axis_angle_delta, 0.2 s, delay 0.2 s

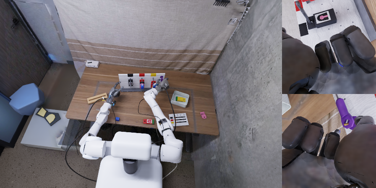R 753 -206 201, 84 9 -54, -11 99 -2, 43, tips -24 -138 238, -22 -186 238, -4 -138 138, 19 -142 130, 32 -145 124. L 662 175 180, 44 -88 18, 83 33 -45, 94, tips -62 117 230, -64 226 227, -18 138 131, 4 142 127, 23 145 123. Camera -184 -41 1394, 54 2 -84, 7 -100 2

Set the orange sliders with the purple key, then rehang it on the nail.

right position: 1.1 0.3 -1.2; rotation: 0.84 0.54 0.00 0.8; gripper: 3.9
